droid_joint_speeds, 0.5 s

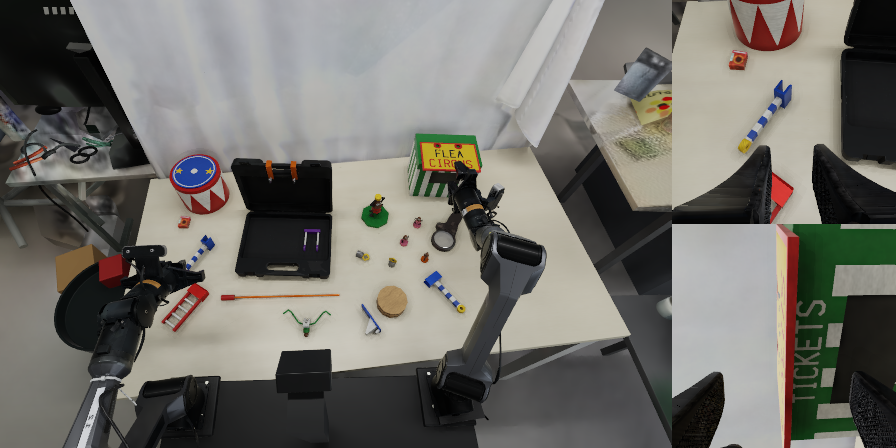R joints -26 124 -64 -32 -55 108, 546 -413 165, 99 8 -8, -8 0 -100, 72. L joints 7 49 -32 -6 28 7, 259 315 224, 74 4 -67, 5 -100 0, 24. Camera -112 -33 950, 54 -3 -84, -5 -100 0

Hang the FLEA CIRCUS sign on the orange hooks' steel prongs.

[0.02, 0.13, -0.12, 0.06, -0.09, -0.03, 0.52, 0.00, 0.00, 0.00, 0.00, 0.00, 0.00, 0.75]
